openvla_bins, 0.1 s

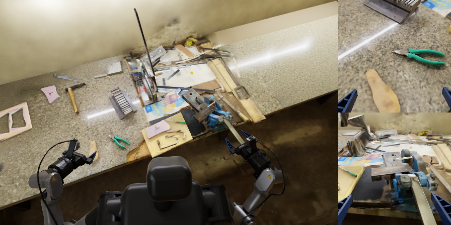R 366 133 1144, -43 -61 67, 89 -40 21, 101. L -457 210 1136, 27 -34 90, 95 25 -19, 101. Camera 1255, -1 -52 -86

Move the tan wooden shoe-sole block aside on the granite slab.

128 128 128 128 128 128 255 127 129 130 126 127 127 255
